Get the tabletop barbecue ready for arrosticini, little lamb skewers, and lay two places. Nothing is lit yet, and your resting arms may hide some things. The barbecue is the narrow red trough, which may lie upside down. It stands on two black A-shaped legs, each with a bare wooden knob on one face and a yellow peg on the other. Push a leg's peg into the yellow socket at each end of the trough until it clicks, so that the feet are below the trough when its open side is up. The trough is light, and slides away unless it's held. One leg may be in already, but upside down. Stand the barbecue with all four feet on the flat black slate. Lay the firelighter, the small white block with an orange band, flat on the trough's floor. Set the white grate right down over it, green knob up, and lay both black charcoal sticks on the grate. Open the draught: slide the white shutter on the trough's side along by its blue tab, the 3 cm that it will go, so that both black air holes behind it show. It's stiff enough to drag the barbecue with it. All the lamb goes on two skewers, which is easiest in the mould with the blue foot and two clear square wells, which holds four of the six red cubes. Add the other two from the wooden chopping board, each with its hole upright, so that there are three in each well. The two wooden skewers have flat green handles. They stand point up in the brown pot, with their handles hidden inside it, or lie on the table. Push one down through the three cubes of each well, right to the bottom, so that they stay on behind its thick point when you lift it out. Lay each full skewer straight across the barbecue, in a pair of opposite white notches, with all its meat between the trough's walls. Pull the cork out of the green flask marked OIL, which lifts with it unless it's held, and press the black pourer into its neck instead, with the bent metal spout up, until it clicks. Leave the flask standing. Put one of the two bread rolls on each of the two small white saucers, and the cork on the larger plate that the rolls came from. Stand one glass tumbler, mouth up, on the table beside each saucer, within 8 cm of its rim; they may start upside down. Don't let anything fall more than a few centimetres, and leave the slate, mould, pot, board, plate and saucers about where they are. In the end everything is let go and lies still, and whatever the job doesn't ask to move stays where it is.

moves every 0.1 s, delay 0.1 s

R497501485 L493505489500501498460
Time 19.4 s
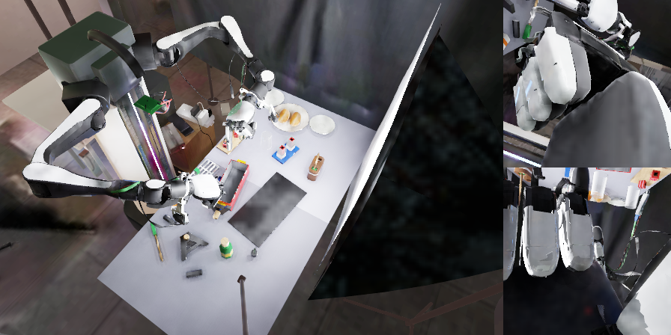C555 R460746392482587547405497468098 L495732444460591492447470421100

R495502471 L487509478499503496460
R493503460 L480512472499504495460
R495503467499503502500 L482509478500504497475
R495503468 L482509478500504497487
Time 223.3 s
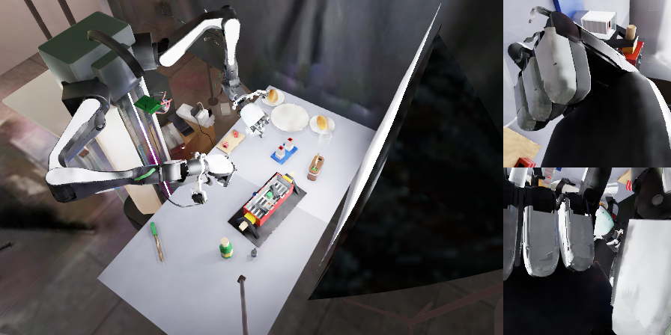C555 R470749412479591536412498453021 L512778502497600498545500411063

L492503497507499486500
L492504497506498487500
L492505496506498487500
L493504497507499486500
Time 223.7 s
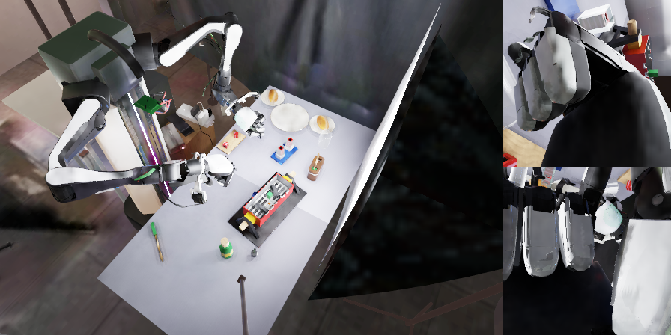C555 R470749412479591536412498453021 L512778502520597511545500411063

L494505497506499486500
L493505497506499486500
L493506497507499486500
L494506497503499492500
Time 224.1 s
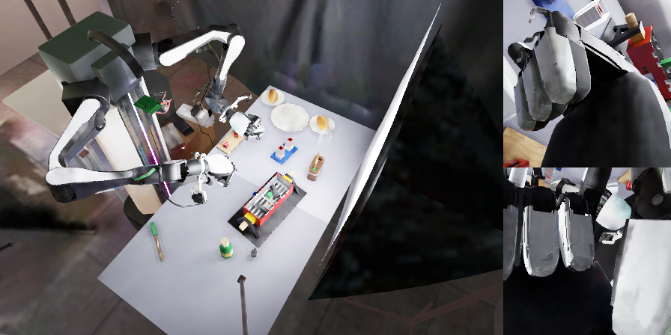C555 R470749412479591536412498453021 L511777501542588522545501411063

L495506497
L498503499
hold
L501500500500500500460
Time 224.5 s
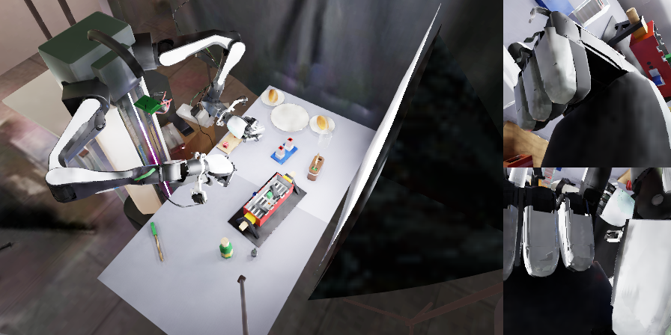C555 R470749412479591536412498453021 L509779500545586523546500411063

L500500500500500500460
L500500500500500500460
L500500500500500500460
L500500500500500500460
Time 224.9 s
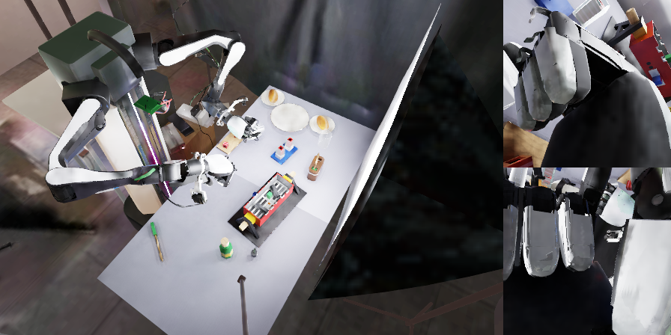C555 R470749412479591536412498453021 L509779500545586523546500411049

L500500500500500500460
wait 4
L500488500498498501490
L500476501496496502490
L504476504492492503490
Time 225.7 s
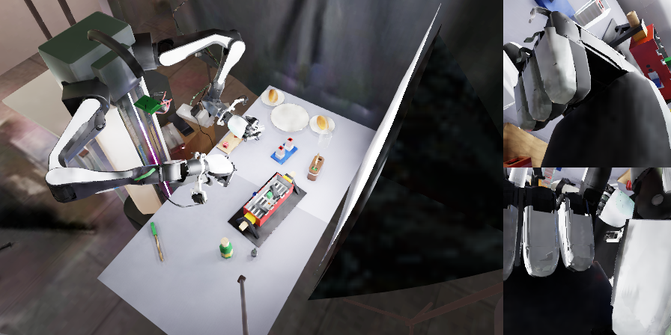C555 R470749412479591536412498453021 L509778501543588523548500412049

L505483505488489504490
L506489508488487504490
L506491510488487504490
L506491510487487504490
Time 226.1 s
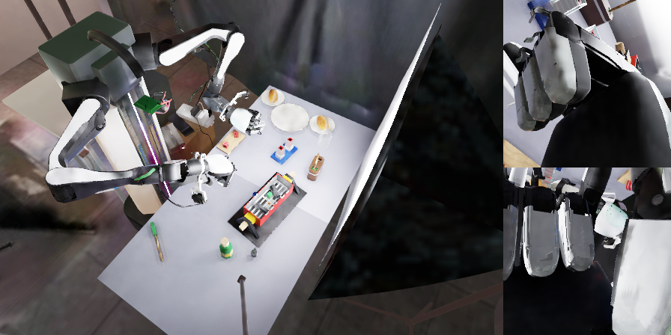C555 R470749412479591536412498453021 L510773503532594514561490421049

L506492511487487504490
L507492511487487504490
L507492512488487504490
L506492513488487503490
